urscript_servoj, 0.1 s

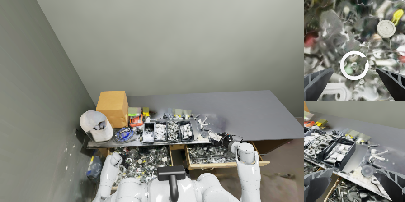R joints -129 -43 150 -122 35 51 52, 359 -401 377, 74 32 -59, 40 -92 1, 79. L joints 107 -46 -91 -96 14 32 -59, 309 323 29, 21 -27 -94, -79 -62 0, 79. Camera -76 76 1334, 65 -1 -76, -4 -100 -2
servoj([-2.2444, -0.7582, 2.6201, -2.1208, 0.6107, 0.8908, 0.9006]) # right
rq_move(0) # right
servoj([1.8612, -0.8001, -1.5815, -1.6776, 0.2363, 0.5603, -1.0322]) # left
rq_move(0) # left

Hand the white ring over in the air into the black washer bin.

servoj([1.8226, -0.8311, -1.5383, -1.6200, 0.2531, 0.5355, -1.0082]) # left
